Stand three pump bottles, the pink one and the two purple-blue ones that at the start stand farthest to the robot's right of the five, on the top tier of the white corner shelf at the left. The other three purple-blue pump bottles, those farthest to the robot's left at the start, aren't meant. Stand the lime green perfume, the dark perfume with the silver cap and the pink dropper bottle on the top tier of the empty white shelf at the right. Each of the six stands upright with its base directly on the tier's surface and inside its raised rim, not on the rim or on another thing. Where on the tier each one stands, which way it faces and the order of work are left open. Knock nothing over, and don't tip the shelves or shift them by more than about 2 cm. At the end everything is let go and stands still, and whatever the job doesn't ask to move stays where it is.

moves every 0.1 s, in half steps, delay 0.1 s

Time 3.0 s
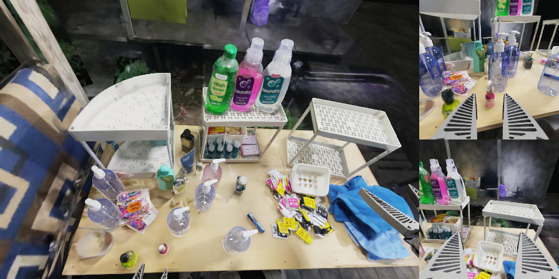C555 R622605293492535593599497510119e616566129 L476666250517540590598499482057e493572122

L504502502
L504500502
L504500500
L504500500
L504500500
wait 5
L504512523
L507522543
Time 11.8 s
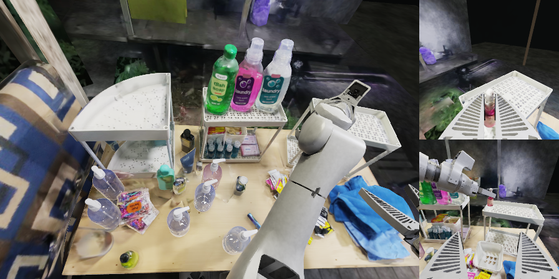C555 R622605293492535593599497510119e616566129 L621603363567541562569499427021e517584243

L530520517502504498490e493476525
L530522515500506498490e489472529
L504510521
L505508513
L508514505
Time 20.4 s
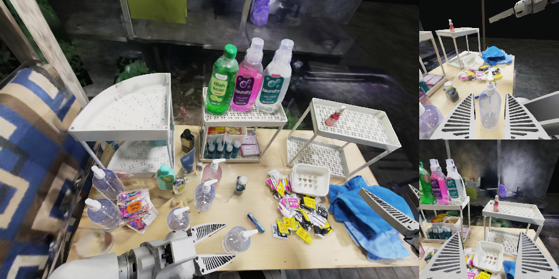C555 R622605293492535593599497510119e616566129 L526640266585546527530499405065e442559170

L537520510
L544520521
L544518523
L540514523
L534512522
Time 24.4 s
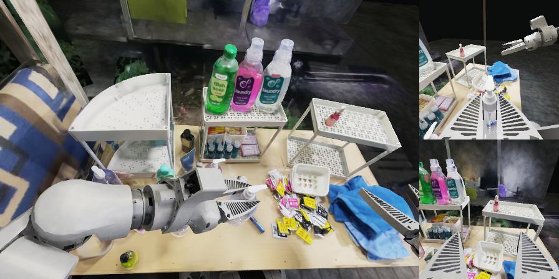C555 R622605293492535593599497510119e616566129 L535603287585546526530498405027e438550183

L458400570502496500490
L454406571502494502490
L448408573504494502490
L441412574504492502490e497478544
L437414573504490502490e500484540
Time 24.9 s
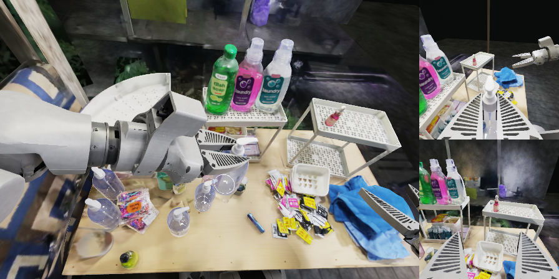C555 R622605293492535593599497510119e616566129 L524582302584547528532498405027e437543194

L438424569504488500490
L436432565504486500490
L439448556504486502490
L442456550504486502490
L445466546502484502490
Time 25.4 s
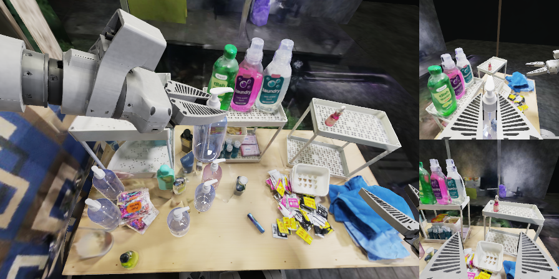C555 R622605293492535593599497510119e616566129 L510566316581546537542499409027e436539201

L445470544500484502490
L441474546500484502490
L440474548502484500490
L441478546502484500490
L441484546502484500490
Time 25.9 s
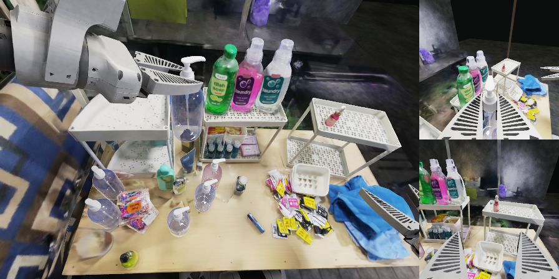C555 R622605293492535593599497510119e616566129 L495559327575546548554499416027e436535204

L440486548502484502490
L440488550500484502490
L440488550502484500490
L442488548502484500490
L444500550502484500490
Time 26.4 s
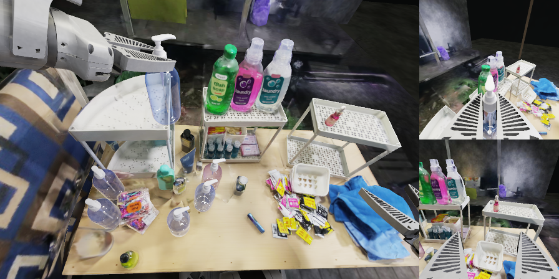C555 R622605293492535593599497510119e616566129 L482557337568547556564499423027e437534208

L444500552502484500490
L444506552502484500490
L446504552502486500490
L448510553502488502490
L450508553502488502490
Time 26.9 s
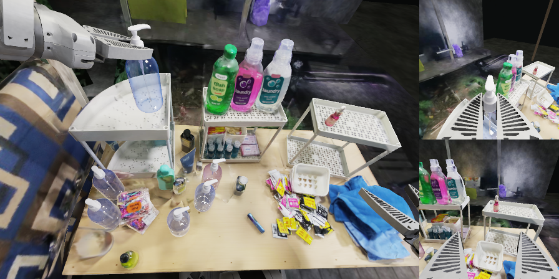C555 R622605293492535593599497510119e616566129 L468560349560547564573499432027e438535213

L452512551502488500490
L454516551502488500490e509488531
L454526549502490502490e509488531
L454520547504490500490
L472512531504494500490
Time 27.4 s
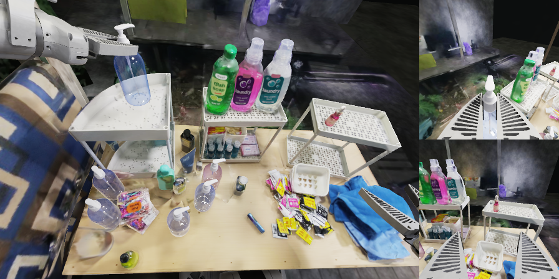C555 R622605293492535593599497510119e616566129 L456566362553547571580499440027e440534221

L481522524502496502490
L477530524500494502490
L479532524
L488518517
L495516509
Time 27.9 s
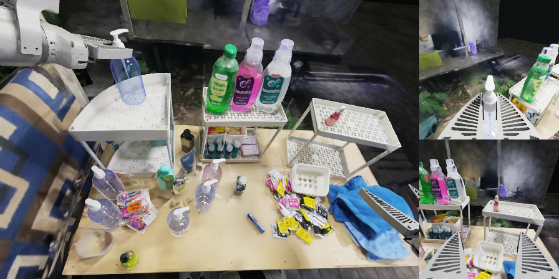C555 R622605293492535593599497510119e616566129 L452572366551547572582498443027e442535225

L495520508e500496500
L495526506502498502490e498496498
L489508507
L492512503
L496516504
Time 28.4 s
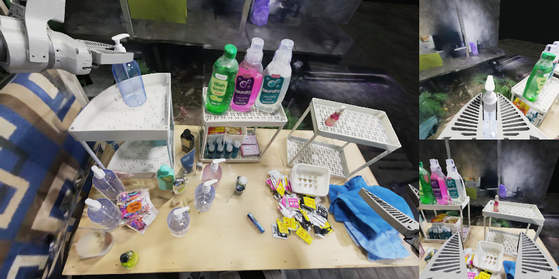C555 R622605293492535593599497510119e616566129 L451576367550546573583499444027e442535226

L496516504
L496516504
L496516504
L498514502
L498510502
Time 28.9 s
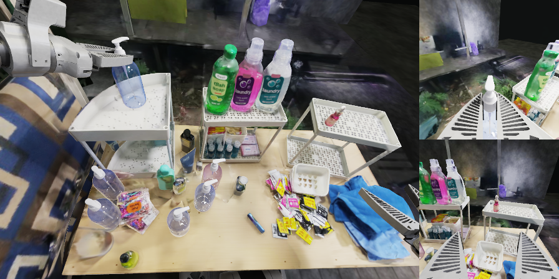C555 R622605293492535593599497510119e616566129 L450578368550545573583499444027e442535227

L498508502
L500506502
hold
hold
hold
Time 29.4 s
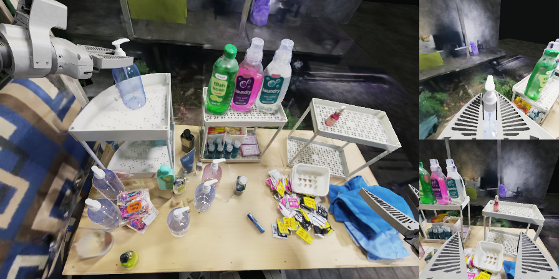C555 R622605293492535593599497510119e616566129 L450579368550546573583499444027e442535227

hold
hold
hold
R484506500502494504460 L498500500500500502540
R470512501501488506460 L498498498500500500540
R453518503502482504466 L495494491500500500534
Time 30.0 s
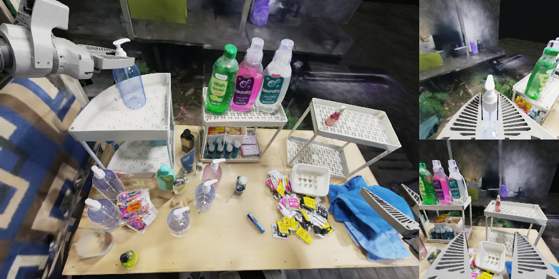C555 R620606293488535593599499513087e617567129 L450579368550546573582500443044e442535227

R439520503504478502491 L492488485500500498508
R433524505506476501500 L483478474
R431524504506476501500 L478472463
R435522503506476501500 L474458459
R441520503504478500500 L473450457
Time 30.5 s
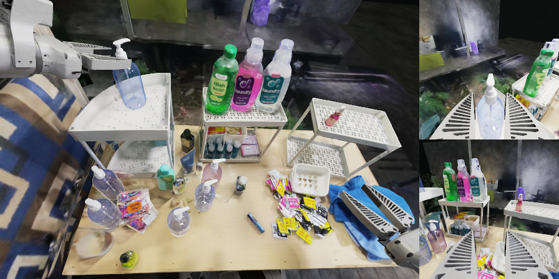C555 R605612293470532590595500532065e623571132 L446575363550546573583500443064e441534223

R457516503504484500500 L479454468
R459512503504486502500 L495444491
R453516503504484502500 L509426509502498498500
R453514505504484500500 L512422517
R453514505504484500500 L514426520
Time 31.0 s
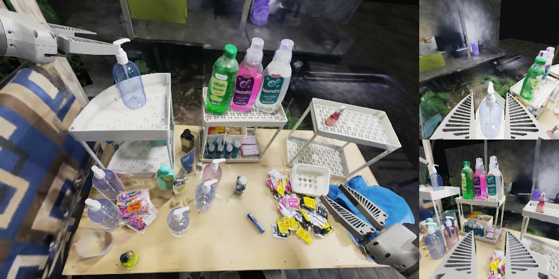C555 R592617294456529585589500546065e629577137 L444561360549547574583500445064e439528220

R453516503502482500500 L520422520500498498500
R455516503502482500500 L520420520500496498500e506458515
R447520504504480502500 L513450512e503468506
R435524505504478504500 L504464504
R433524507504476502500 L500486500
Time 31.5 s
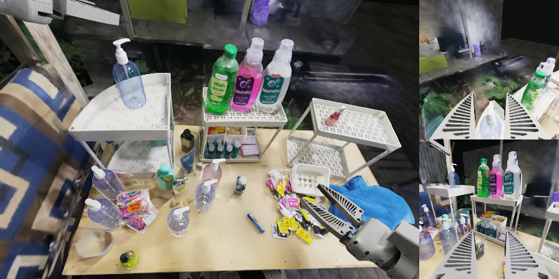C555 R581622294443527578581500559065e633583143 L447549363547547574584500446064e441522223

R433522507506476503500 L502494498
R435522507506476503500 L502494498
R435524507504478502500 L504494498
R435524507504478504500 L502496498
R437524507504478504500
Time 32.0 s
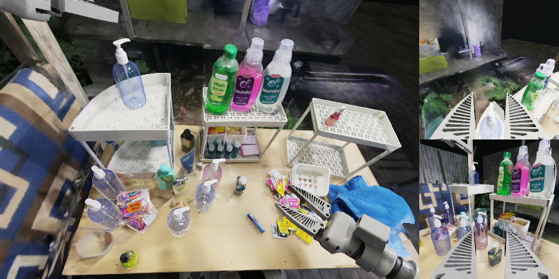C555 R562630294426523564566501575065e636593156 L447549363548547574584500446064e441521223

R437524509504478502500
R437522509506478503500 Le500486496
R437522509506480503500 Le500486496
R437524509504480502500 L494490501
R436522511504480502500
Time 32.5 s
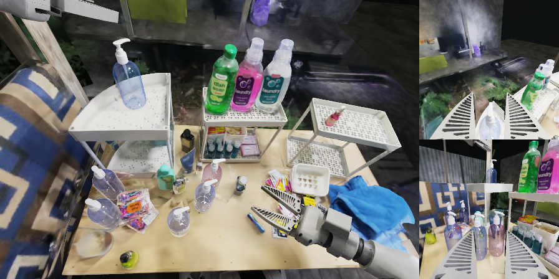C555 R545637294415519549550501586065e635601170 L446547363548546575584500446064e440520223

R438522513504482502500 L502508500
R442518514504484502500 L502506500
R450512513504488502500
R460508512504490502500
R477504507
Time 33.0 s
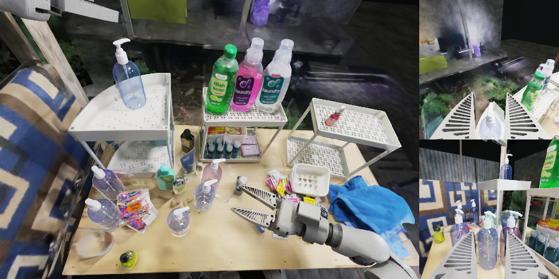C555 R532643296409516538538500592065e631605183 L447548363548546575584500446064e440520223

R481502510
R475504505
R477504507500498500500
R483502508 Le500488498
R485502504 Le500488498
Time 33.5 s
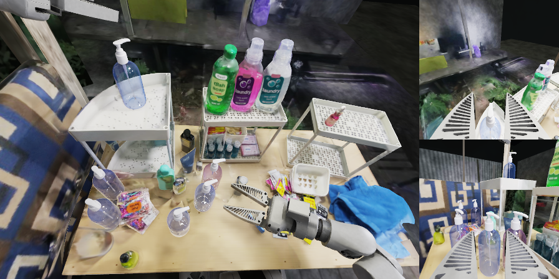C555 R528643297408516537537500593065e629607186 L447549363548547574584499446064e440520223

R486504502500498500500 L494490499
R487504505
R487502505 L500510500
R488500503502498500500 L500506500
R490500503
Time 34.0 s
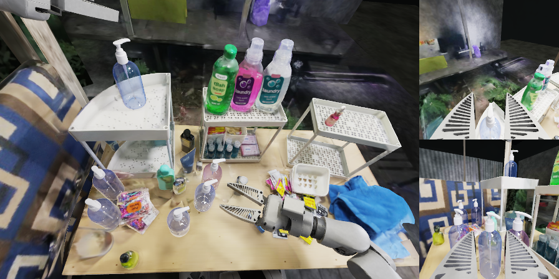C555 R525644298408516536536500593065e627607188 L447548363548547574584500446064e440518222

R494500501
hold
hold
hold
R477502509
R456506517
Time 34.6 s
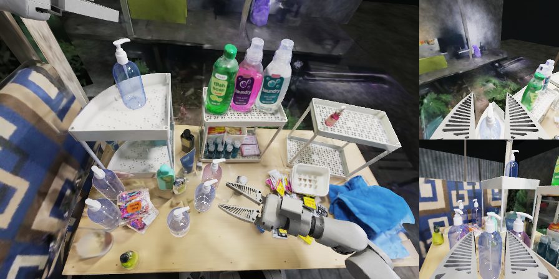C555 R524645298408516535536499593065e626607190 L447548363548546574584500446064e440518222

R447506524
R449506526
R455502523
R462500520
R470502515
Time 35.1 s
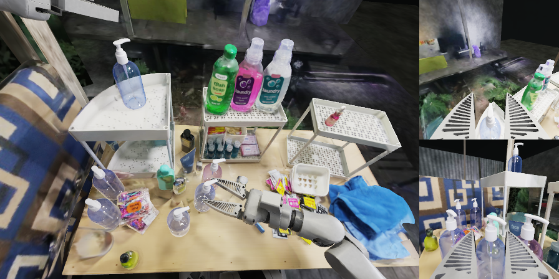C555 R512647303408516535536500593065e619608196 L447548363548546574584500446064e440518222

R474500513
R483500508
R489500507
R496500504500498500460
R498498502500498500460
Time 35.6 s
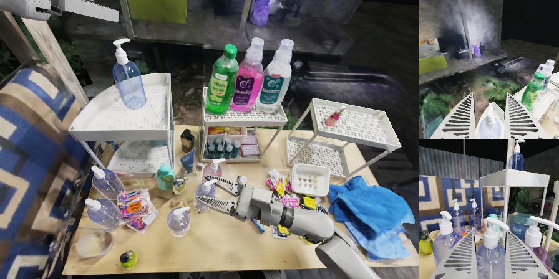C555 R507647305408516535535499594055e615608199 L447548363548546574584500446064e440518222

R500498500500500500460
R500500500500500500474
R500502500500500500474
R502502500498500500475
R500482496
R499464494
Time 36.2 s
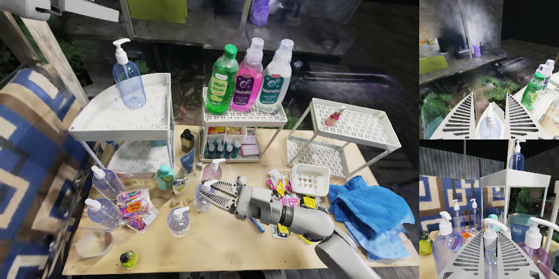C555 R507646305408516535535499594026e615608199 L447548363548546574584500446064e440518222

R499440488
R500424486
R501452492
R504488496
R506506499
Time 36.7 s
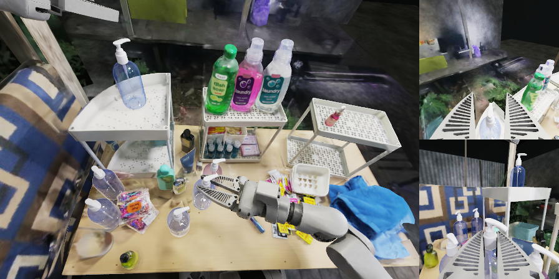C555 R505633303407516534535500594026e617608195 L447548363548546574584500446064e440518222

R504504500
R504504500
R504504500
R504502500
hold
hold
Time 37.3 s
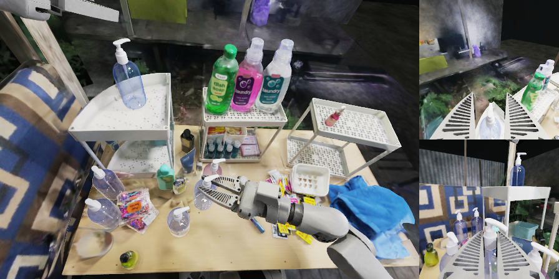C555 R506634303408516534535500594026e617608194 L447548363548546574584500446064e440518222

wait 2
R496476498
R494450497
R486416496
R478394498
R470384501
R465380506
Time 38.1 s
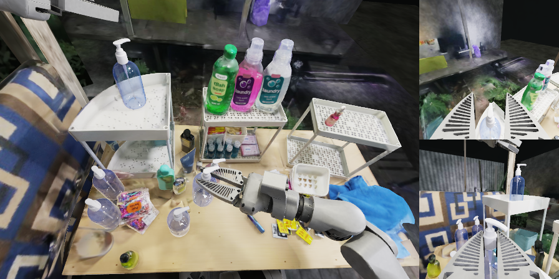C555 R504617303408517535535500594026e615607195 L447548363548546574584500446064e440518222

R460380514
R458378519
R455380523
R451380527
R446382530
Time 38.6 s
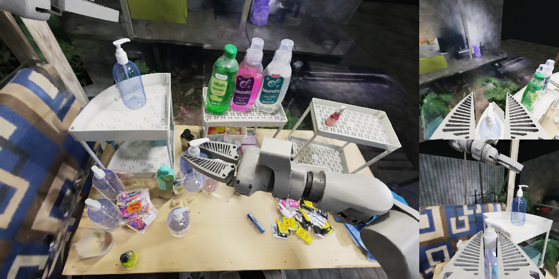C555 R494591306408517534535501594026e606606206 L447548363548546574584500446064e440518222

R444382530504502502490
R436388531
R430394530
R426406532
R422416530
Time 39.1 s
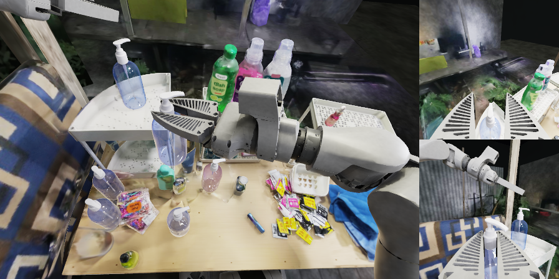C555 R478564315408517536536500593026e590596224 L447548363548546574584500446064e440518222

R427438524502502502490
R432452518e469462539
R432468516e480466538
R433476523504502500490
R429484520
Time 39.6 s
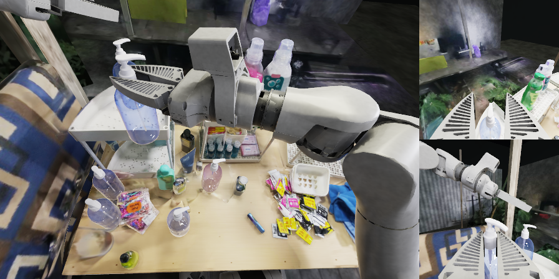C555 R461556321409516538538500592026e580586234 L447548363548546574584500446064e440518222

R428488518e479464528
R431494524502502500490e484464534
R436496529
R438498533
R438498535
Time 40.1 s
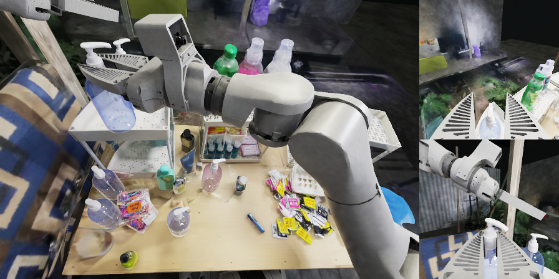C555 R445557328409516539539500592026e575577240 L447548363548546574584500446064e440518222

R447502542500502502490e489452541
R451504545e493450544
R466522553
R471534545
R477540526
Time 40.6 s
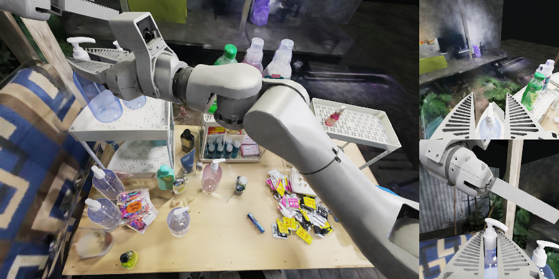C555 R435564340410516540541501591026e572567246 L447548363548546574584500446064e440518222

R487538513
R489532507
R492514501e510496517
R494510499e514500516
R505512513
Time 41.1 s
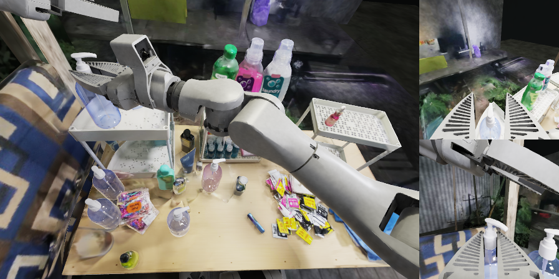C555 R432572341409516539540501592026e571565248 L447548363548546574584500446064e440518222

R503516510
R500514504
R496510498
R494506495e509500511
R494508495e511500513
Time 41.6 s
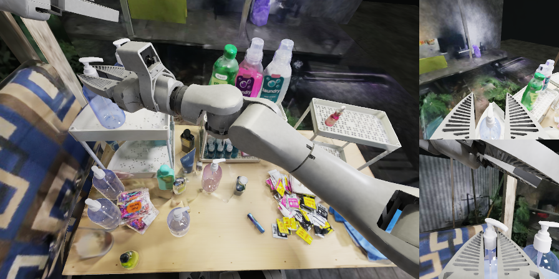C555 R433576342409516540540501592026e572565249 L447548363548546574584500446064e440518222

R504504515
R503504508
hold
R498504498
hold
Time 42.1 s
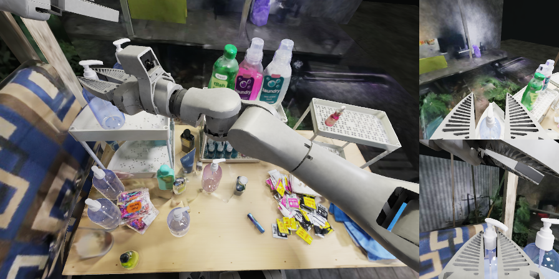C555 R433577343410515540540500591026e573565251 L447548363548546574584500446064e440518222

hold
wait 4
R500502498500500498540
R500502498500500498540
R509500495500500500534
R519494494500502500508
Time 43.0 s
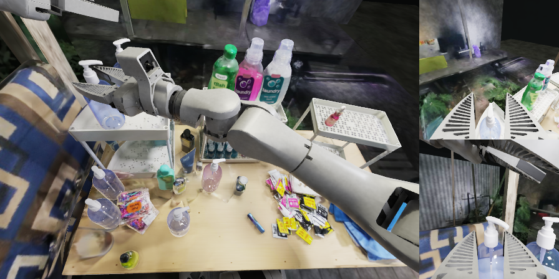C555 R433577342410515540540499592063e576567251 L447548363548546574584500446064e440518222

R536500486e556546518
R547500479e570552520
R564506487
R568512482
R568524482
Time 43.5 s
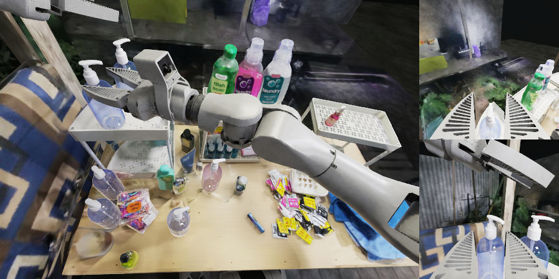C555 R443576338410516540541499591064e587576253 L447548363548546574584500446064e440518222

R568528486
R566532487500504500500
R566536487
R564538487
R566538489500504500500
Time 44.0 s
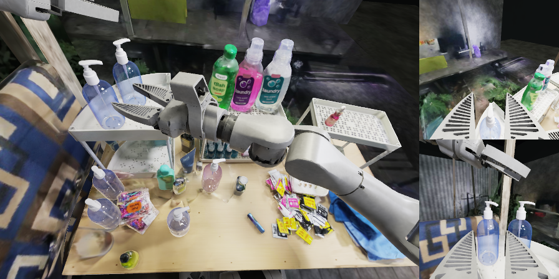C555 R460583333410515541542499591064e604588250 L447548363548546574584500446064e440518222

R564538487e550538463
R564540487
R560544485498504500500
R560540487
R562536487502504500500
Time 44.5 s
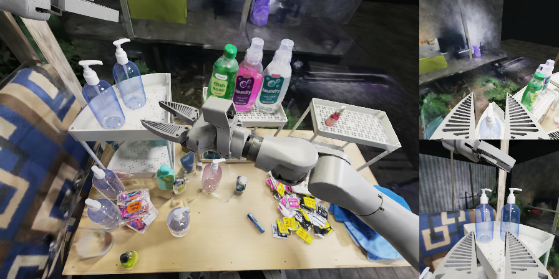C555 R474593330411515543544500590064e617596242 L447548363548546575584500446064e440518222

R562538487502506500500
R560540485500506500500
R560538487500506500500
R562538485502508500500
R562538483502510500500
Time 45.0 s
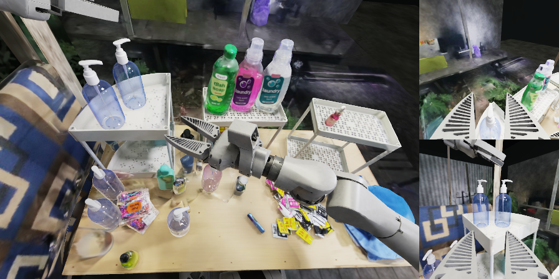C555 R487601326413515547548500588064e628600233 L447548363548546575584500446064e440518222

R559538476500516500500e534522431
R555538472500520500500e527522423
R547542459498522500500
R545544459498526500500
R539546458498524500500
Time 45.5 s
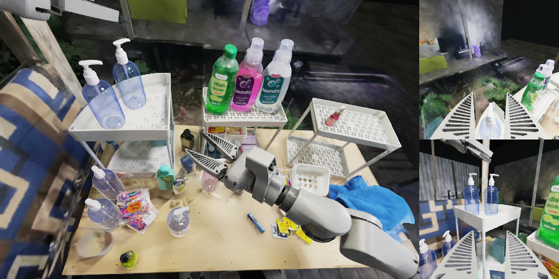C555 R501610321422514561562499578064e635605217 L447548363548546575584500446064e440518222

R539548460496520500500
R540548466496516500500
R542548470498514498500
R545550475498512498500
R545554477498510498500
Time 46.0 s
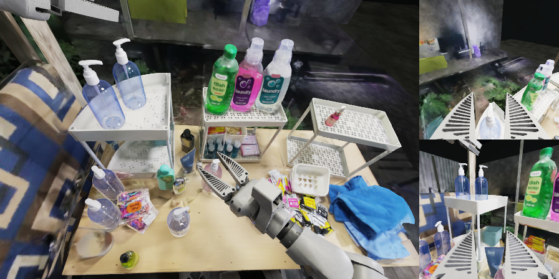C555 R512622313434516573574499567064e638606202 L447548363548546575584500446064e440518222

R545556479498510498500e508496449
R542556481496510498500e506496450
R526534487496506500500
R523526495500506500500
R528528499500508498500
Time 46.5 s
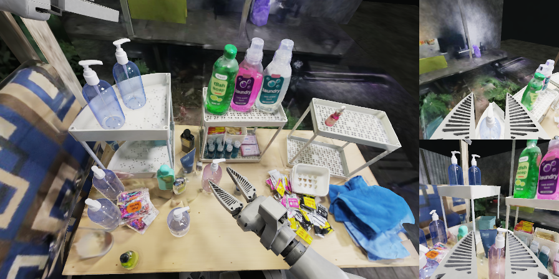C555 R520633309439519577578500562064e641605192 L447548363548546575584500446064e440518222

R527532497498506498500
R519518496
R514516504500504500500
R509516509
R505512511
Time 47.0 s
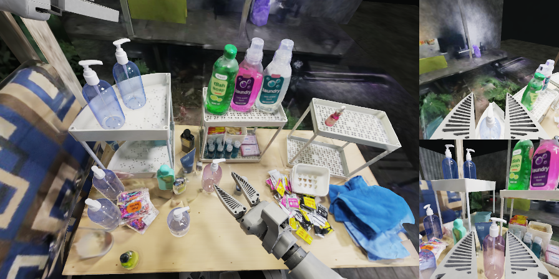C555 R525640309442520579581500559064e641605190 L447548363548546575584500446064e440518222

R503508510502502498500
R503502510
R501500510
R501502508500502500500
R501502508
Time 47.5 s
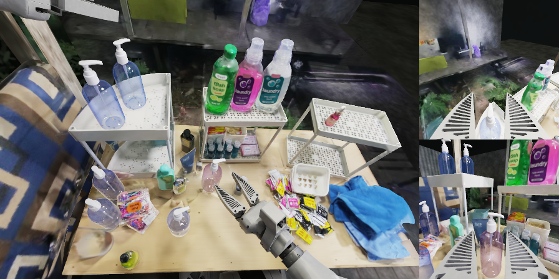C555 R526644310443521580582499558064e640605190 L447548363548546575584500446064e440518222

R501502508
R501498506
R500492504
R500492504
R500492504
R500492504
R500494504
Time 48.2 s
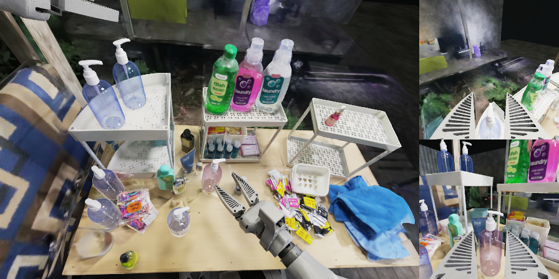C555 R526645311444521580582499558064e639605191 L447548363548546575584500446064e440518222

R500496504
hold
hold
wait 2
R488502519
R476504538
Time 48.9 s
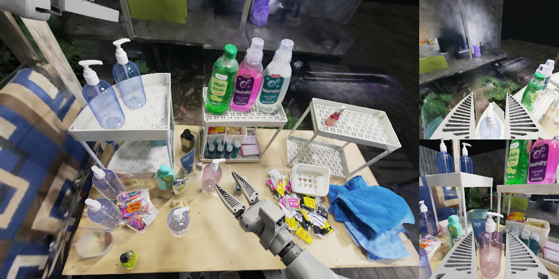C555 R525644312444521580582499558064e638606192 L447548363548546575584500446064e440518222

R471508547
R469510547
R469510539
R472508533
R477508524
